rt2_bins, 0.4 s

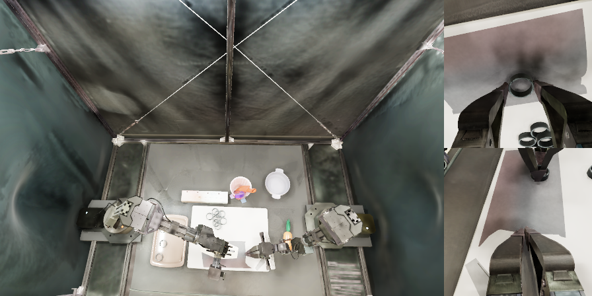R -132 -102 17, -13 87 -48, 99 15 0, 0. L -118 20 21, 0 -1 -100, 14 99 -1, 30. Camera -219 15 1234, 45 1 -89, 2 -100 0

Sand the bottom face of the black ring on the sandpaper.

0 128 128 128 128 128 128 255 131 151 129 128 127 128 200
